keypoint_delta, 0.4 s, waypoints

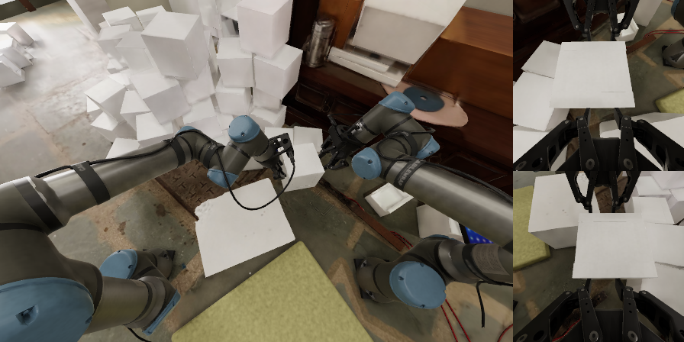R 252 617 364, -46 88 -9, -17 0 98, 51. L 89 620 335, 45 89 8, 17 0 -98, 51. Camera 829, -2 88 47, 100 2 0

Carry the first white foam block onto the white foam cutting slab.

R467427460495501510502500502 L466427473501499495507498496
